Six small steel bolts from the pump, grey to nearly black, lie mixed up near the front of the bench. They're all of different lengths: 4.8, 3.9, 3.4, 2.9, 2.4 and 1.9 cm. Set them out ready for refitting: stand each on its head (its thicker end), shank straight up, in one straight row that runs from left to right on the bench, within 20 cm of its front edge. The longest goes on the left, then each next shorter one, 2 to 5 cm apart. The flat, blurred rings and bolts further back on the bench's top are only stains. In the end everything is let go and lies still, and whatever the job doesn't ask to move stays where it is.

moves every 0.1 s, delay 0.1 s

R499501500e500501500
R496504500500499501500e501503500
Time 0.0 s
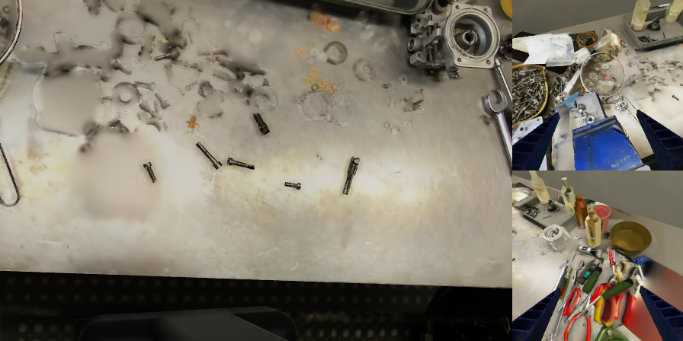C573 R684623275461558571587500549104e669561177 L449625268527558577594502465103e455584154

R492508500500498502500e502507500
R488512500499497503500e504511500
R483515500499496504500e505515500
R478518501499495505500e505518501
R473521502499494506500e506520502
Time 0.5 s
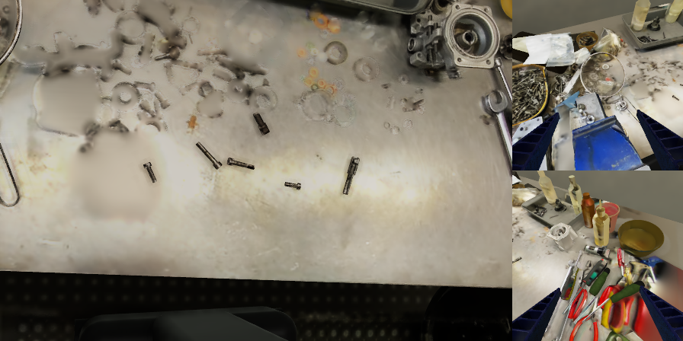C573 R677629275454557568584505553104e670567178 L449625268527558577594502465103e455584154

R468523503499492507500e507523504
R464524503499491507500e507526506
R459523505499490507500e507527509
R453523505499488507500e507528512
R449522505499486506500e507530515
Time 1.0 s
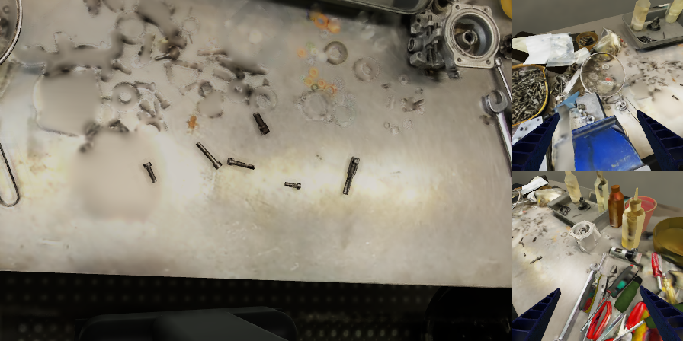C573 R658642276437552557573516566104e674579182 L449625268527558577594502465103e455584154

R446521505498484505500e507530519
R443519505499483505500e506530523
R441516504500482504500e505528526
R440514502500481503500e504526529
R440512500500479501500e503525532
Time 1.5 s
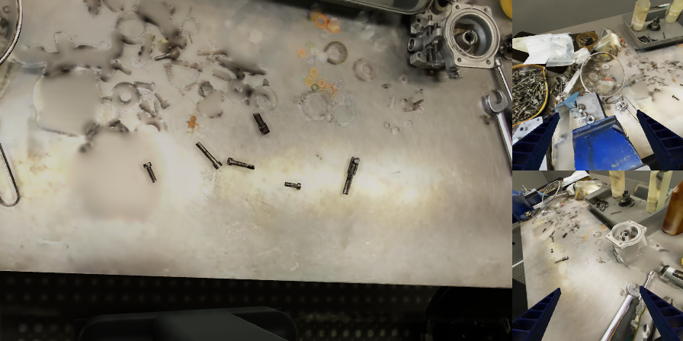C573 R629652278419548534548522585104e676593193 L449625268527558577594502465103e455584154

R442511498501478500500e501522535
R445509496502478498500e500518537
R449509493502478496500e498515537
R454507492503478495500e497511539
R459507492504478494500e495507539
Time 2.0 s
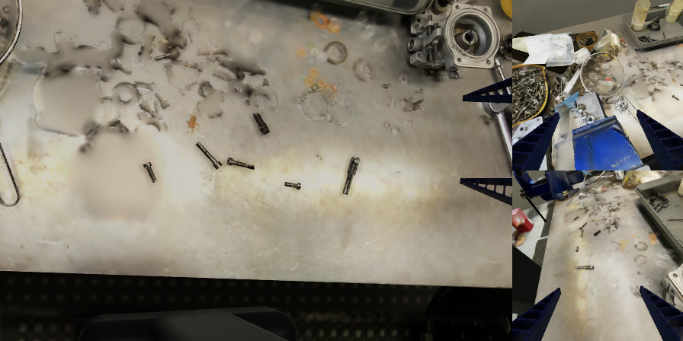C573 R602657275415552502513518598104e676602212 L449625268527558577594502465103e455584154

R465507491505479492500e494504539
R471507491506480491500e493500538
R476507492506480490500e492497537
R482507494507481489500e491494536
R487506497508483489500e491492533
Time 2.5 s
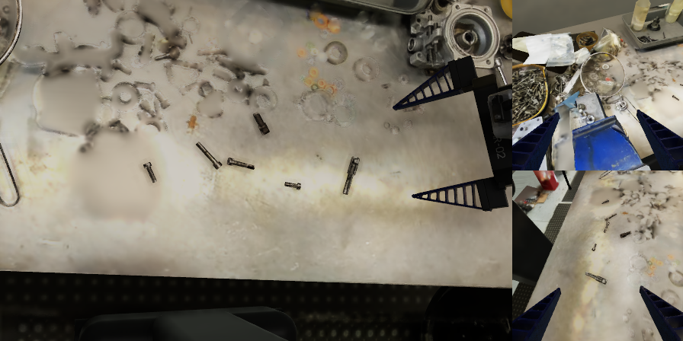C573 R589661272429567480480508598104e673602230 L449625268527558577594502465103e455584154

R492507498507485489500e491490530
R496506500507486489500e491488528
R499505502508487489500e491487525
R501504504508489489500e491487522
R503503505507490490500e492488519
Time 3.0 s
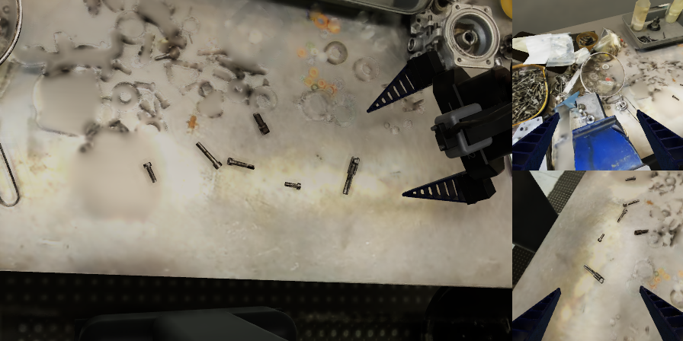C573 R587665272450583476458502591104e668597244 L449625268527558577594502465103e455584154

R504502505506492492500e493489515
R503501505505494493500e494490512
R503501504504495494500e495491510
R503500504503496496500e496493507
R502500502502498498500e498497503
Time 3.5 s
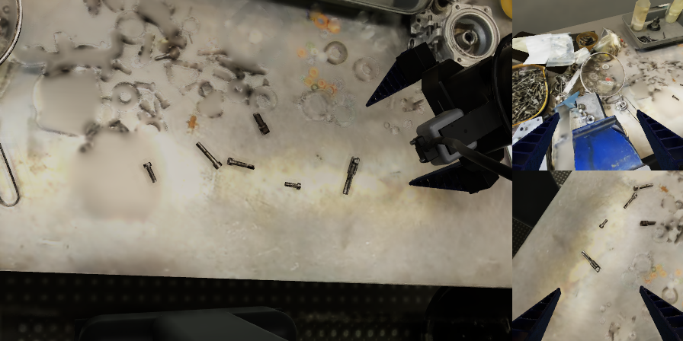C573 R589665275462590478449500586104e666592250 L449625268527558577594502465103e455584154

Re499499501
hold
hold
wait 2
R498501499501499499500e498500503
R492503497502496498500e494499508
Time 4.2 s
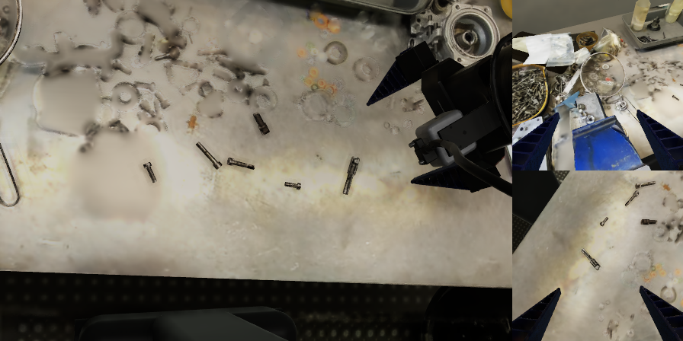C573 R589665275464591479448499586104e664591252 L449625268527558577594502465103e455584154

R484505493503492497500e488499516
R479507489505489495500e482497522
R477509486507486494500e476493526
R478509484509483492500e471488529
R482509484510481491500e467483530
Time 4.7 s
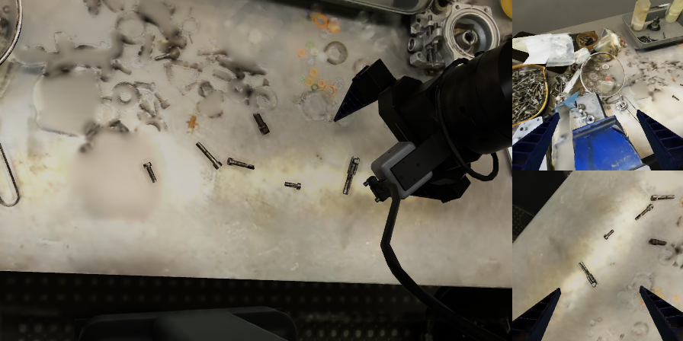C573 R579670270477596484432496573104e655588261 L449625268527558577594502465103e455584154

R487509484512480491500e464479528
R495509486513481490500e463475524
R502508488512481490500e462472521
R508506493512483490500e464471515
R513504497511485491500e468473511
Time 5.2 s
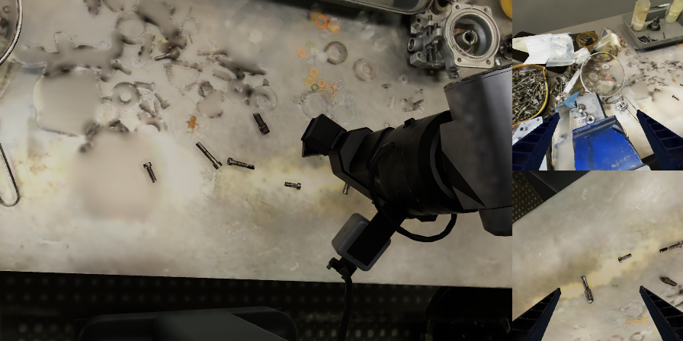C573 R577674265497600502412496547104e638577273 L449625268527558577594502465103e455584154

R514502498508487492500e473476506
R513501500506491494500e479482504
R508501501504495496500e487489502
R504501500502498498500e494496501
hold
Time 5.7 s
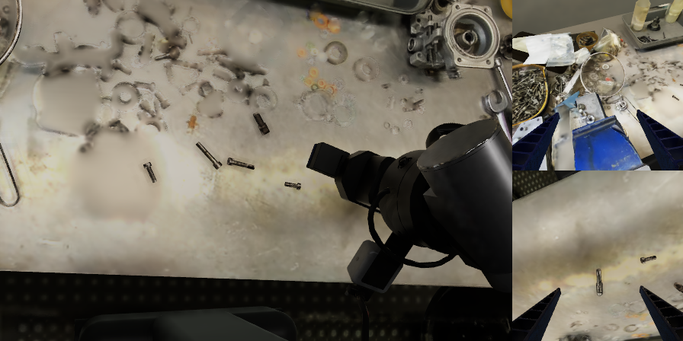C573 R582674265504599512406500534104e628568275 L449625268527558577594502465103e455584154

hold
hold
hold
R500500500500499500460
R499501499500499500460
R499501499500500500460
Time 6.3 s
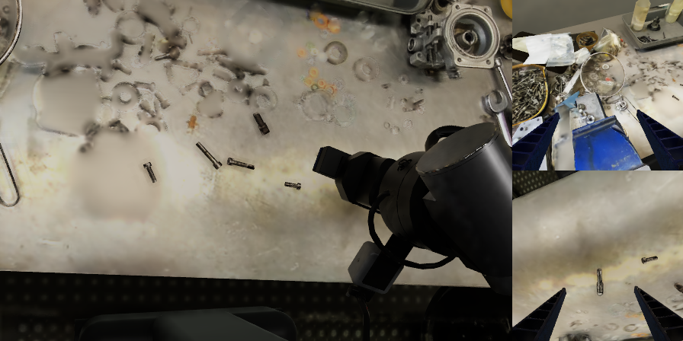C573 R582674265504599512406500533071e628569275 L449625268527558577594502465103e455584154

R500502499499500500460e505510500
R500502499499500500467e506511500
R499502498500500500483
R499502499
R500502498
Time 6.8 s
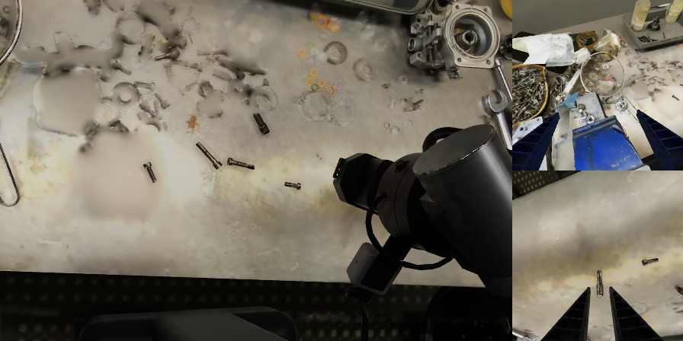C573 R582675265505599512405501533026e628571276 L449625268527558577594502465103e455584154

R501503499
R500503499
R500504499
R500504500
R501504499e504508500
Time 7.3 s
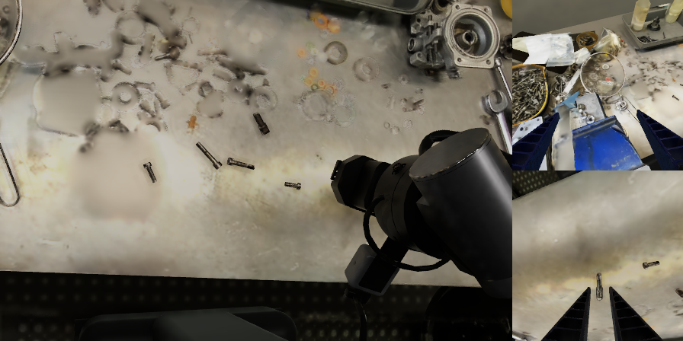C573 R582676265505599512405501532026e628573276 L449625268527558577594502465103e455584154

R500504499e504508500
R499504499
R499503500
R500504500
R500504500
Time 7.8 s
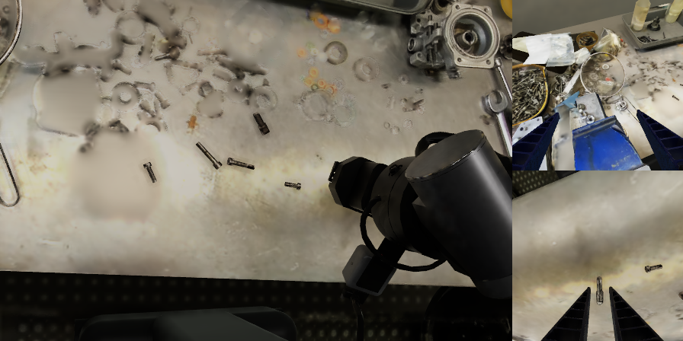C573 R582678265505599512405501532026e628575276 L449625268527558577594502465103e455584154

R500504499
R500504499
R500505499
R500505499
R500504499
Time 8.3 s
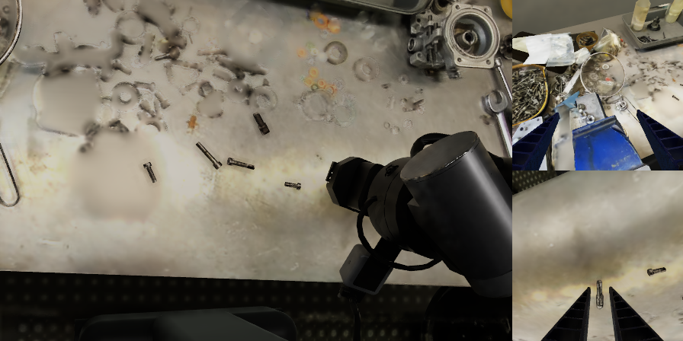C573 R582680265505599512405501532026e628576276 L449625268527558577594502465103e455584154

R500504499
R500500500
hold
R500499500
hold
R500499500500500500474
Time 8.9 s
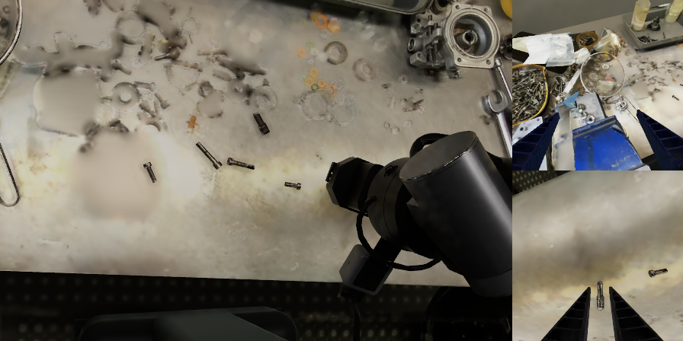C573 R582680264505599512405501533026e628576276 L449625268527558577594502465103e455584154

R499499500501500500474
R499500500500500500487
R499500500500499500493
R500500501500500500493
R500500501500500500493
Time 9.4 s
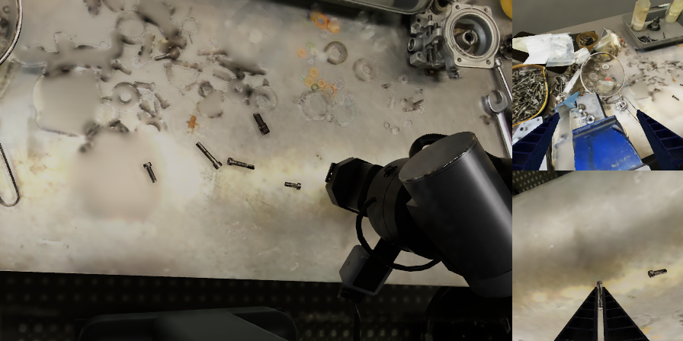C573 R582680264505599512405501532008e629576276 L449625268527558577594502465103e455584154

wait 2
R500491500499503505493
R499482500497507509493
R494486499496507509493
R488493499497506508493
R487497499497506508493
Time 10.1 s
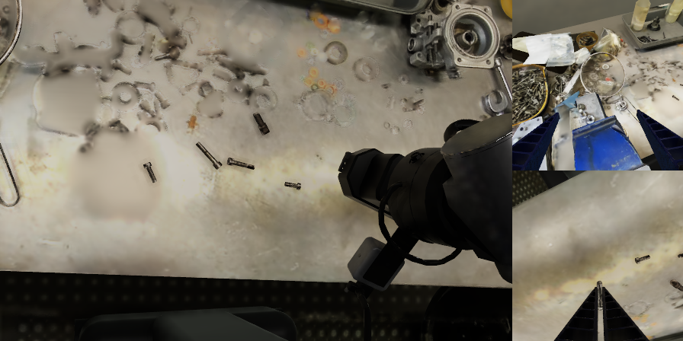C573 R579675264494599508409491541008e637573273 L449625268527558577594502465103e455584154

R486498499496506508493e515509494
R487498500496506508493e514510495
R487498500497506508493
R487498500497506508493
R486498500496506508493
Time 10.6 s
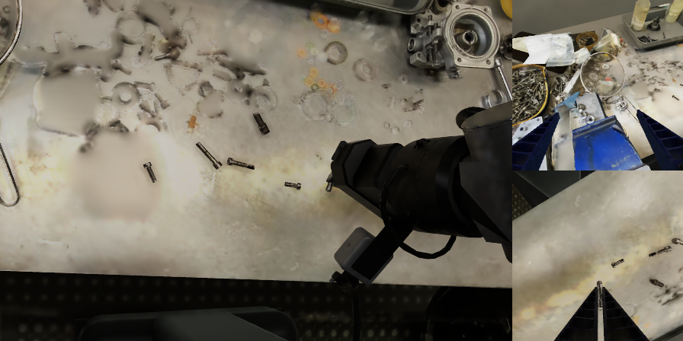C573 R572673264480598503416481551008e643575270 L449625268527558577594502465103e455584154

R487499501496506508493
R487499501497506507493
R487499501497505507493
R486498501496505508493
R487498502496506508493
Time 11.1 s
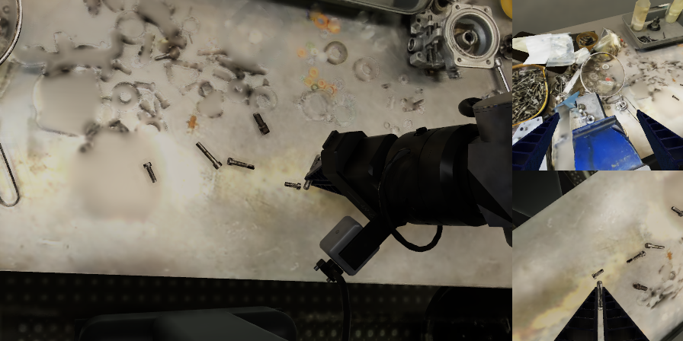C573 R565672265466594500425473560008e647578269 L449625268527558577594502465103e455584154

R487499501496505507493
R487499501496505507493
R487499502496506507493
R487499502496505507493
R487499502496505507493
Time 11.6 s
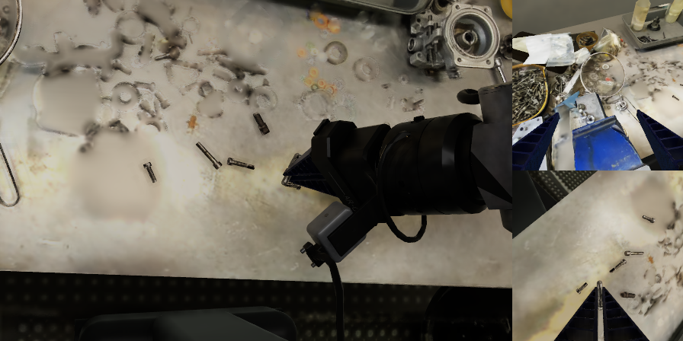C573 R557671266454589497435468569008e649581267 L449625268527558577594502465103e455584154

R488499502496505507493
R487499502496505507493
R487499502495505506493
R487500501495505506493
R486500502496505507493
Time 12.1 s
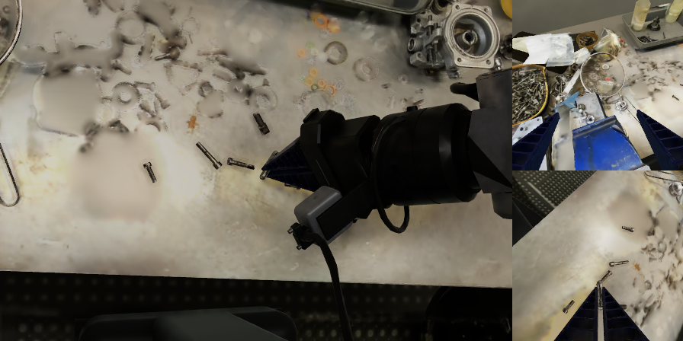C573 R550670267443582495446467577008e650584266 L449625268527558577594502465103e455584154

R487500501496505507493
R487499501495504507493
R486499501495504506493
R486500503496505506493
R486500502496504507493
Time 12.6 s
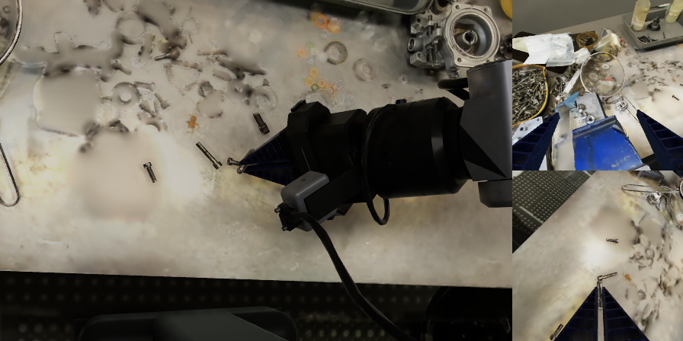C573 R543669268433574495457467584008e650589266 L449625268527558577594502465103e455584154

R487500501495504506493
R487500501495504506493
R486499502495504506493
R487500502495504506493
R486500502495504506493
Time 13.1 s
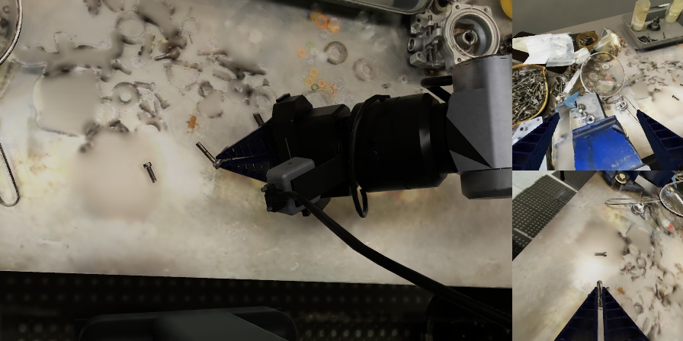C573 R536669269425566494466469589008e649594265 L449625268527558577594502465103e455584154

R487501501495504506493
R486500502496504506493
R487500502496504506493
R486500502495504506493
R486501502495504505493
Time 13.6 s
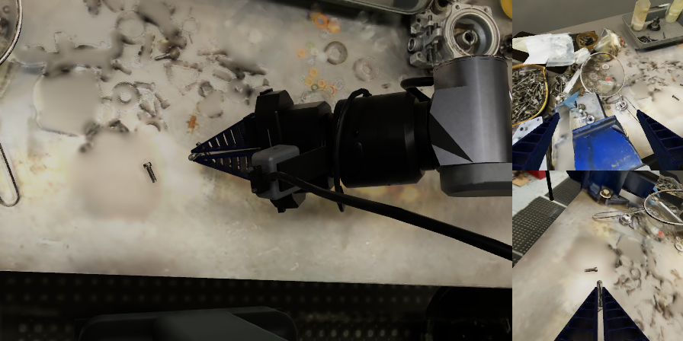C573 R529668270418557495476473593008e647600265 L449625268527558577594502465103e455584154

R486501502496503506493
R487501502496503506493
R488502502495503505493
R487502502495503505493
R488503502496503505493
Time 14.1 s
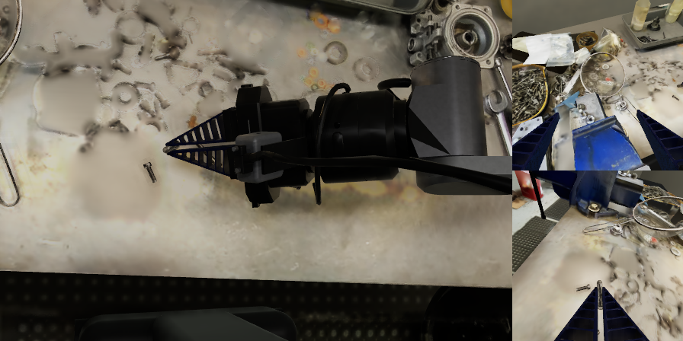C573 R522668272412547496484479596008e644605265 L449625268527558577594502465103e455584154

R489503501496503505493
R493503500497502503493
R493502501498502503493
R492502501497502504493
R491502501497502504493
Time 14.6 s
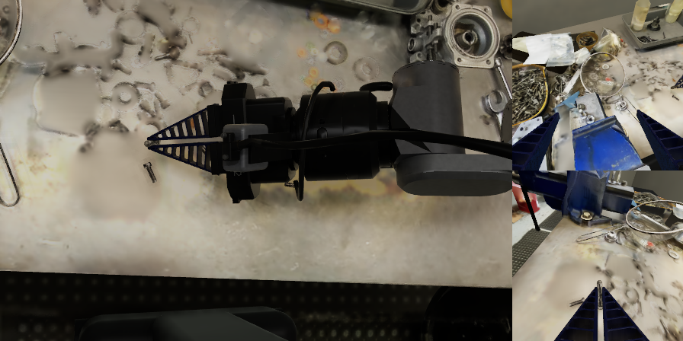C573 R517668273408540498490483598008e642608265 L449625268527558577594502465103e455584154

R493503501498501503493
R493502500497502504493
R495503501497502503493
R496503499497502504493e492496505
R497502500497501504493
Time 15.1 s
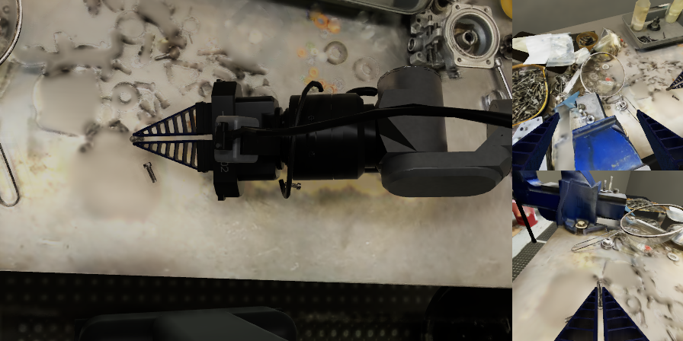C573 R514668274406533499495487599008e638609267 L449625268527558577594502465103e455584154

R497503499497501504493
R497503500498501504493e497507498
R497504499496502505493e499512495
R497502501496503505493
R497503500497503505493
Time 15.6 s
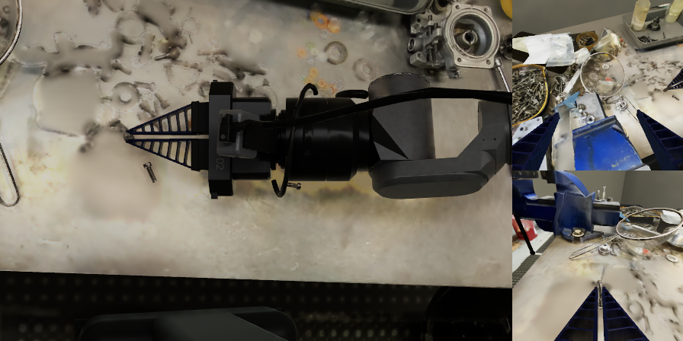C573 R512669275403525501499493600008e635609268 L449625268527558577594502465103e455584154

R497503499496502505493
R498504498496502505493
R498503500497502505493
R498504499496502504493
R498504499497501504493
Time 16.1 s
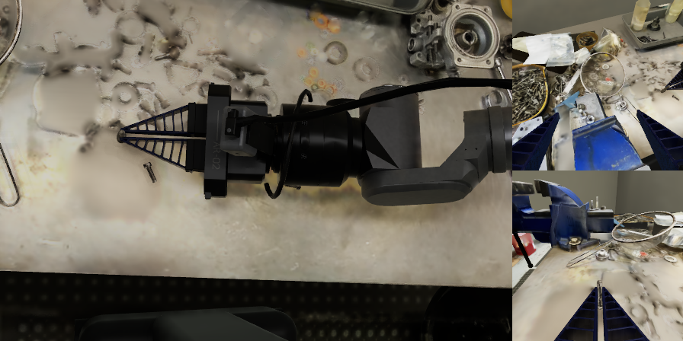C573 R510669275401515504504499600008e633613267 L449625268527558577594502465103e455584154

R498504499498501502493
R500506499e502509494
R500504498e502508494
R501504500
R500503500500500500519
